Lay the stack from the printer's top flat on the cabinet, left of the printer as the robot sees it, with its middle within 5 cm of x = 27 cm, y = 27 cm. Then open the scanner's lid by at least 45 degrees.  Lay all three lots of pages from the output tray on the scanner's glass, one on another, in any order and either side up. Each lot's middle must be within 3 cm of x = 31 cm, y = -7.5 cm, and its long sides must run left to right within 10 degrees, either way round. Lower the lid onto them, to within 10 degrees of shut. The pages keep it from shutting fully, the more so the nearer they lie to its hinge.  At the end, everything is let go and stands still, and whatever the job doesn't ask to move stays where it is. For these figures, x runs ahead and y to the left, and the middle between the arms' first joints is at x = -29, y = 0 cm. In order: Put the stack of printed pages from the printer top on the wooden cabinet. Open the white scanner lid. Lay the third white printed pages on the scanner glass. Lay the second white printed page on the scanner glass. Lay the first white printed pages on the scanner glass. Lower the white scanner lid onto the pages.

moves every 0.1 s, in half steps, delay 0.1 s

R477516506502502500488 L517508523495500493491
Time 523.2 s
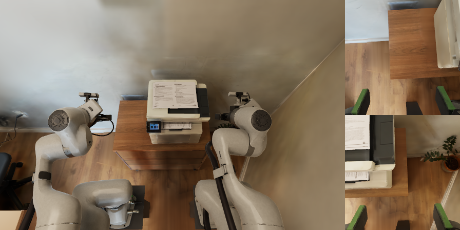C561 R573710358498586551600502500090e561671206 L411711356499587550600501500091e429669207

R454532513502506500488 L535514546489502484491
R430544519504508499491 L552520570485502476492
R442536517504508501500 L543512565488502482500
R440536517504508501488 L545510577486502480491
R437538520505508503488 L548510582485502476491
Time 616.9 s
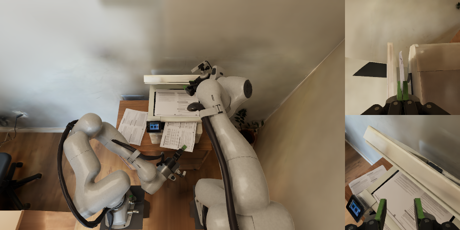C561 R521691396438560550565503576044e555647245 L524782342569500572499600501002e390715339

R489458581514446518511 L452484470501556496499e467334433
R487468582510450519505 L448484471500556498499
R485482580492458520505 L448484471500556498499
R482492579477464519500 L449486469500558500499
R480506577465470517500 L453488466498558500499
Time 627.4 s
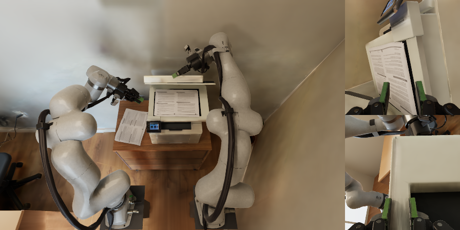C561 R503708420413531461500578562028e566671330 L453753407580554475448584515041e402664316

R497512496 L476502490
R497512496 L478502490502496498500
R497512496 L478502492
R497512496 L478504492502494498500
R497512496 L482506491
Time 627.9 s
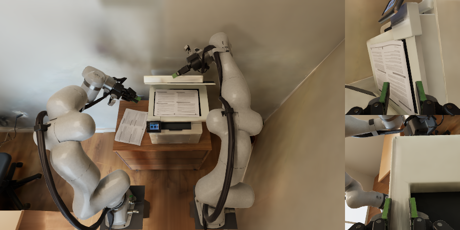C561 R503708420413531461500578562028e566671330 L449752408582553477449585513041e402663315

R497512496 L488506490
R497512496 L492508489
R497512496 L496508489
R497512496 L496510489
R497512496 L496510489
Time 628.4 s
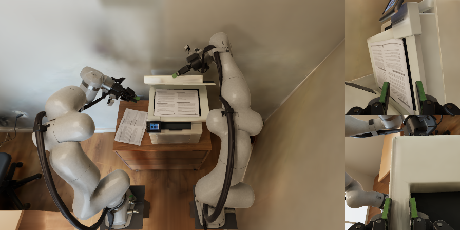C561 R503708420413531461500578562028e566671330 L448751407582552478449585512041e401663315

R497512496 L496510491
R497512496 L497506494
R497512496 L500504498
R497512496
R497512496 L503502504
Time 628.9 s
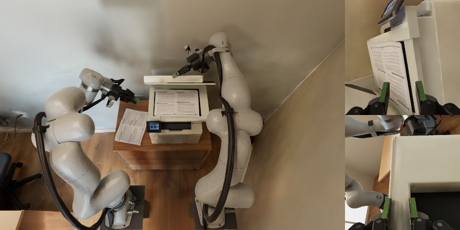C561 R503708420413531461500578562028e566671330 L447752406582552478449585513041e402662314

R497512496 L503502506
R497512496 L501504506
R497512496 L499504506
R497512496 L499502504
R497512496 L499502504
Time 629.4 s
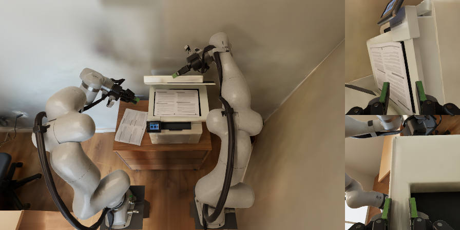C561 R503708420413531461500578562028e566670329 L447752406582553479449585513041e402662314

R497512496
R497512496
R497512496
R499528472502498500490
R498544445512498500490
R499548441512498500490
R499560429520498498490
R500570423526498499490
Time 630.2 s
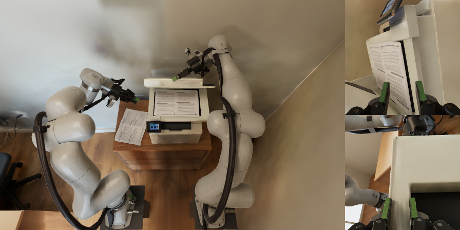C561 R503711415413533464499573568028e565665323 L447752406582553479449585513041e402662314

R498560437520498498490
R498566435524500498490
R498572435528500497490
R499560449520500496490
R499566449524500496490
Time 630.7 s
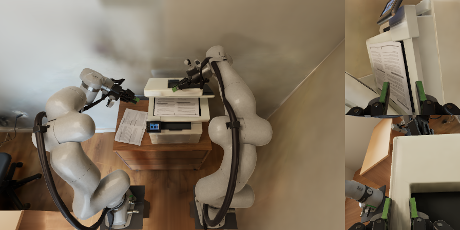C561 R503721403413539470499560580028e564656312 L447752406582553479449585513041e402662314

R499570449528500497490
R499556462522500498490
R499562462524502498490
R499568462526502499490
R499552472520502498490
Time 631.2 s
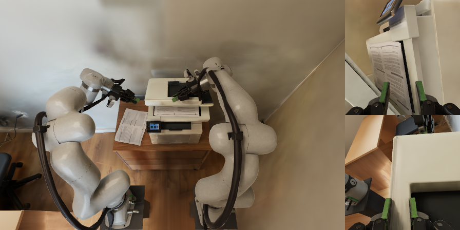C561 R503732395414544476499545589028e562651303 L447753406582553479449585513041e402662314

R499560472522502500490
R498566470524502499490
R498550478518502501490
R498558478520504500490
R498566478525504501490
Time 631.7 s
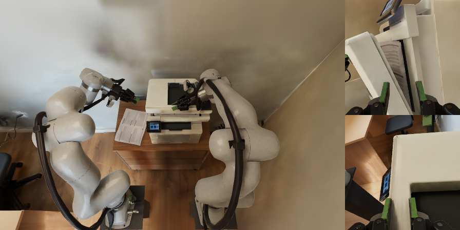C561 R503744389414548484499528596028e561648297 L447753406582553479449585513041e402662314

R499550484518504501490
R498540488514502501490
R499530492513502502490
R499520494509502502490
R498512498507502503490
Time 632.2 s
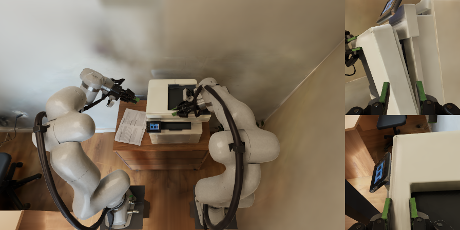C561 R503753386414550491499516599028e561648296 L447752406582553479449585513041e402662314

R498506498
R498502500
R498496500502500502527
R498490502500500502527
R498488502500500502527
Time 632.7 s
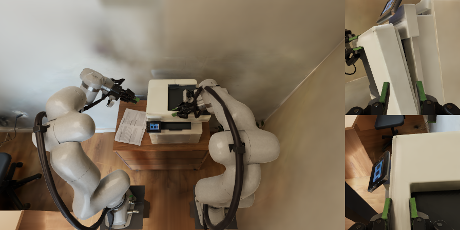C561 R504754385414550492500515599035e561647295 L447752406582553479449585513041e402662314

R498480511502500502519
R506448521502500502509
R513418528
R529394515508504499500
R541378500511508496500
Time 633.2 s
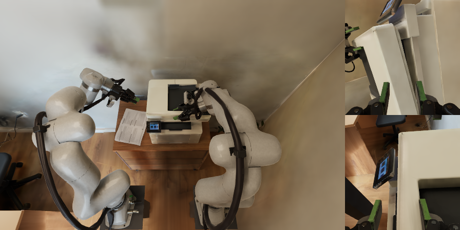C561 R506751383415551492499513599055e561646288 L447752406582553479449585513041e402662314

R554370475519512490500
R564366453524514487500
R546392461519512490500
R524420477511510496500e498496401
R506448497504506499500e503500453
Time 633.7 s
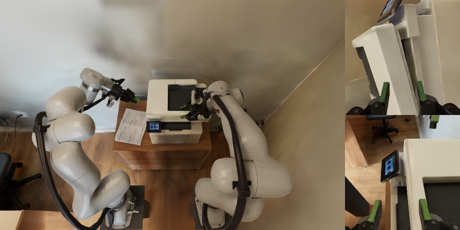C561 R517735375418557504505499600055e560643268 L447752406582553479449585513041e402662314

R497468515
R493476528
R492474532
R492474532
R494476532
